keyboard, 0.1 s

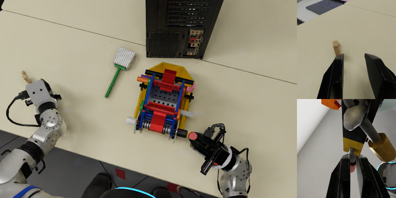R 103 706 150, -72 -60 35, -58 24 -78, 7. L -336 883 351, -46 30 84, 89 9 45, 27. Camera 942, 0 95 32, 100 0 0

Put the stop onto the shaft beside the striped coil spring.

R> x7 L> a5 r1 s2 k2 q2 l2 x1
